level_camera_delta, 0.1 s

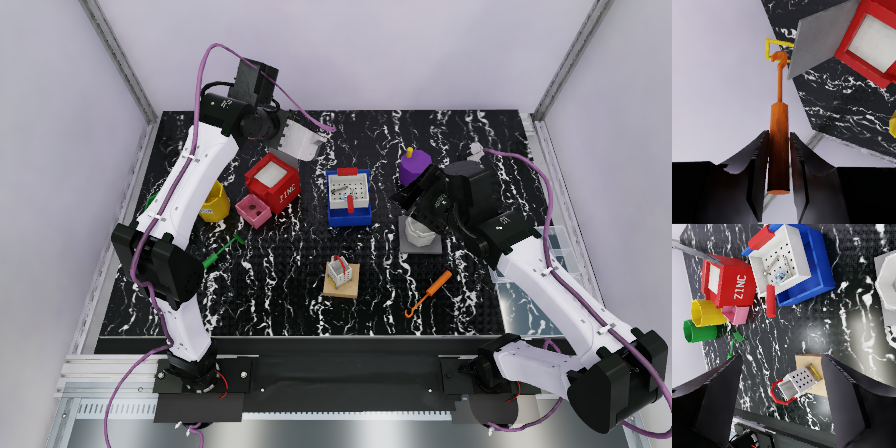R 136 729 470, -36 58 73, 71 68 -18, 60. L -151 656 637, 21 76 62, -37 65 -67, 16. Camera 952, -1 86 51, 100 1 0

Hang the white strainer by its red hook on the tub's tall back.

R515480496504499499501 L500501500499500500484
